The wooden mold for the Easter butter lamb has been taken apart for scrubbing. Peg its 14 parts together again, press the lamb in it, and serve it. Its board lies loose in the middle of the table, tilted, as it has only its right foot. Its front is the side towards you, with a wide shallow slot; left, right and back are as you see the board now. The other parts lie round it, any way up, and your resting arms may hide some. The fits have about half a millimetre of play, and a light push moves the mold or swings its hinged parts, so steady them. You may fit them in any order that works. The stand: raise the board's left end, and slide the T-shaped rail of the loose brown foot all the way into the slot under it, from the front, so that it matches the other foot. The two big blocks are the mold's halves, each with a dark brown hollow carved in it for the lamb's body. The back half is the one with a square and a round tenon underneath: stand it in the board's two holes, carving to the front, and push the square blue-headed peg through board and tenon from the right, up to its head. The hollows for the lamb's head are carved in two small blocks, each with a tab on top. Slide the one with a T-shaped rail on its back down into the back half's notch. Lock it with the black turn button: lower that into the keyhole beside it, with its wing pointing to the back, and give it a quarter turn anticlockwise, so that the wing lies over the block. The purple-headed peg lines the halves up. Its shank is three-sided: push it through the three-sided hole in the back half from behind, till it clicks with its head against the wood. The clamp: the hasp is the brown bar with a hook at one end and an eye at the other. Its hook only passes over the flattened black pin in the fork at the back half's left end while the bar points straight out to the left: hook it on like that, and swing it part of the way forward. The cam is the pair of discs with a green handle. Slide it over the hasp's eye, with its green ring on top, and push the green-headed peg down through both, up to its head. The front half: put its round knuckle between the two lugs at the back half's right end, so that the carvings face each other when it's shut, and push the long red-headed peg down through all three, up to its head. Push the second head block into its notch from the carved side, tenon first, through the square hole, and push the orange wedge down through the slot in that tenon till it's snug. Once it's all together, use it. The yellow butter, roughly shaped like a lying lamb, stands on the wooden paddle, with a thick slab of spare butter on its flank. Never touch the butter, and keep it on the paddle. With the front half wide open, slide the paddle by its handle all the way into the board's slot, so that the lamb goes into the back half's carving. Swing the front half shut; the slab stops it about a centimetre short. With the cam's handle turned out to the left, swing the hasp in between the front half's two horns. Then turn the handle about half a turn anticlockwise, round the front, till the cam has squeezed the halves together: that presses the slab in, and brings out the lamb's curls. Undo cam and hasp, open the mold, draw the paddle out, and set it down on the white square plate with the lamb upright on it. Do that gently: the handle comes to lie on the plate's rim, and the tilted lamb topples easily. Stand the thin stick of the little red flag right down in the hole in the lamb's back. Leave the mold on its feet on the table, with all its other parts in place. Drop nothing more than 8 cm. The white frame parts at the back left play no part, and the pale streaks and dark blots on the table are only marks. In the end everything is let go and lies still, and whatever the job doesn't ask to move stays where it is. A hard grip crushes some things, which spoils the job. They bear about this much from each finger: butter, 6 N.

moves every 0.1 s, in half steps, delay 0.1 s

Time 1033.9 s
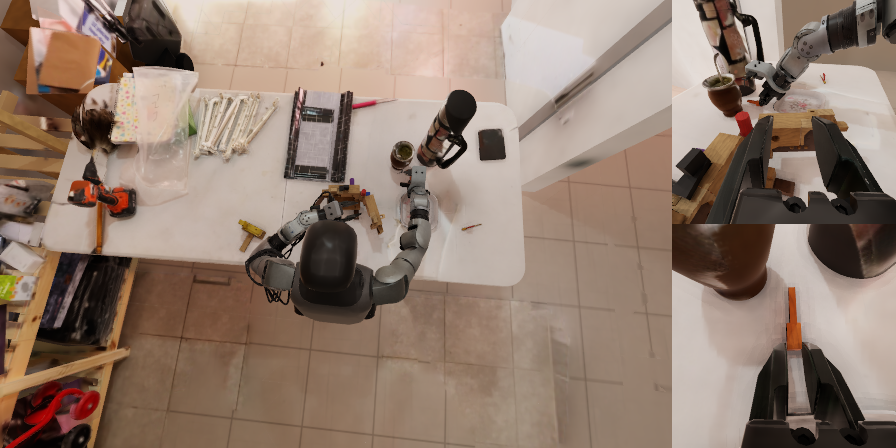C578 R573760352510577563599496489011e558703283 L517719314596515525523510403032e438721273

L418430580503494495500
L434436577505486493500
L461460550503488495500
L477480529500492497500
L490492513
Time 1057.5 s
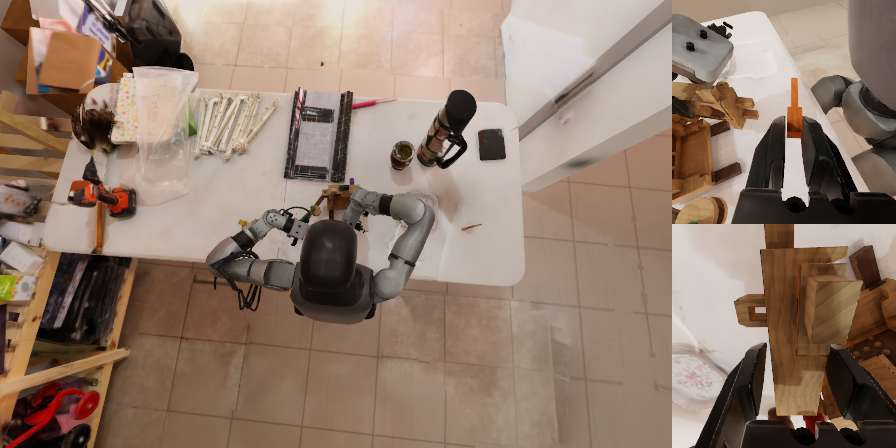C578 R520742315503600506418500557044e550666294 L489726287584544469460512409012e419695267

R497500500
hold
R499476498
R499454498
R499436493497506503500
R500434487492514506500
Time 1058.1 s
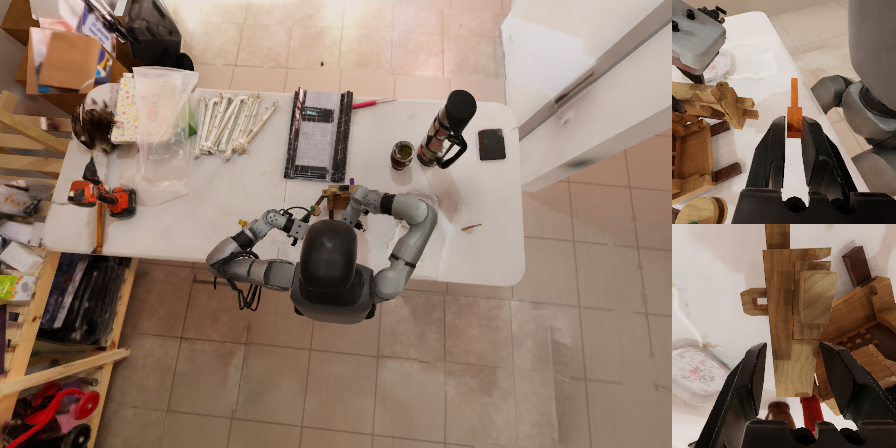C578 R520737315503600506418499557044e551663293 L489726287584544469460512409012e419695267

R507436477480532516479
R511438466470548524479
R508442460462554533489
R506446459461554537500e553508460
R501452463459552541500e551516461
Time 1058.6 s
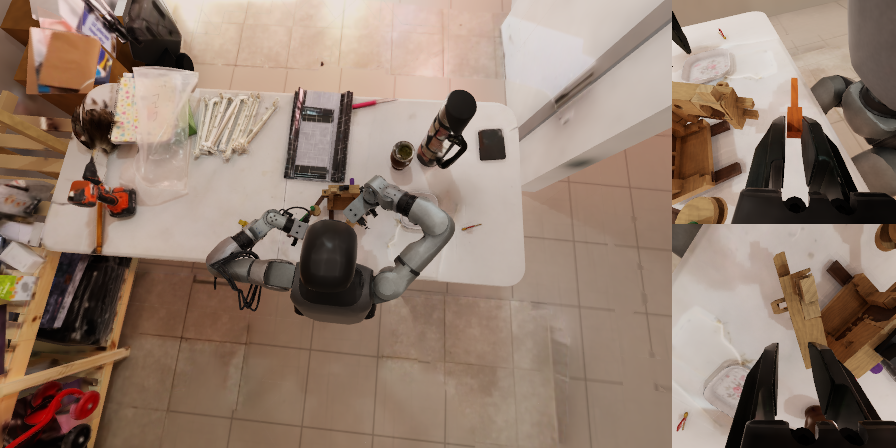C578 R522724310490599491436500577023e558659286 L489726287584544469460512409012e419695267

R499456467460552543500
R497458474463552543500
R498462478461552544500
R499470486462554546500
R501474494462554546500
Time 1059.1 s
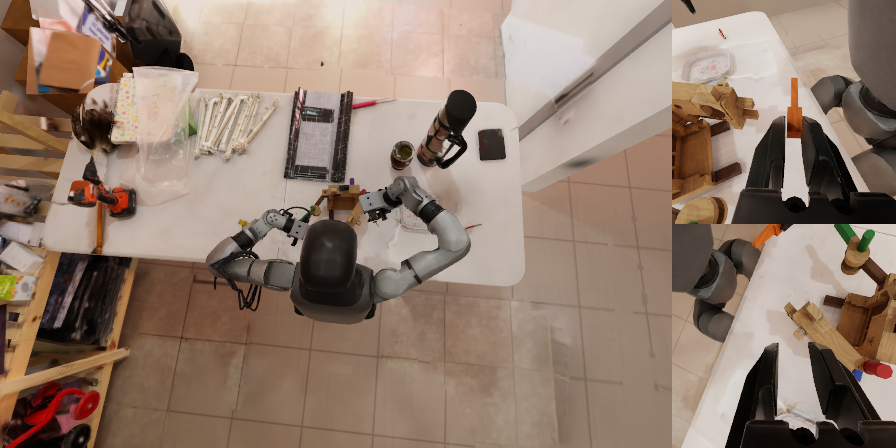C578 R523715303448582475476514596023e569662276 L489726287584544469460512409012e419695267

R506480501466556543500
R509486505464556542500
R515496509462560539500
R516504513462560536500
R520516512461560534500
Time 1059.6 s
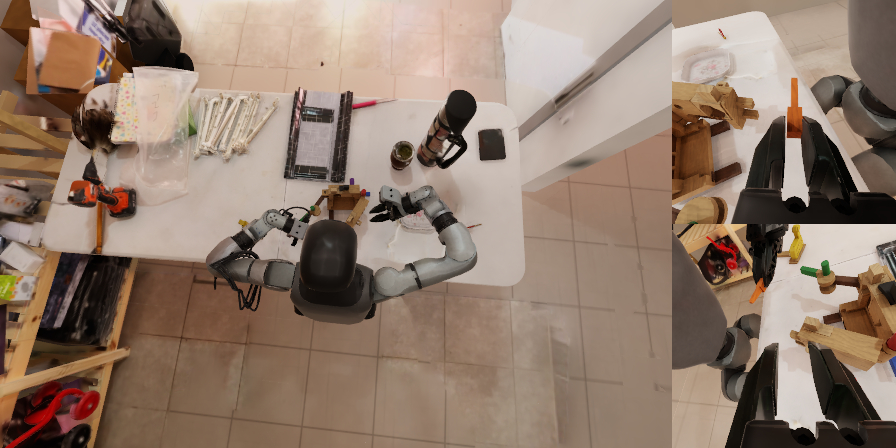C578 R525712303417555486510539591023e574666269 L489726287584544469460512409012e419695267

R523528510460560533500
R519540505457560532500
R516550500457560532500
R504560489454556535500e511548486
R495568481452554536500e510558484
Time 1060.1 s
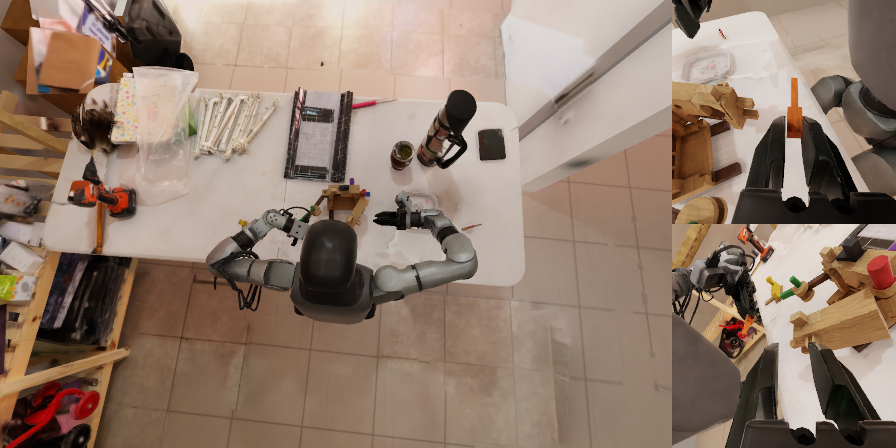C578 R529721303406532512533572561023e576673265 L489726287584544469460512409012e419695267

R474562477457548540500
R460556479463546543500
R439548472461546547500
R426536478465546549500
R428514491476534540500
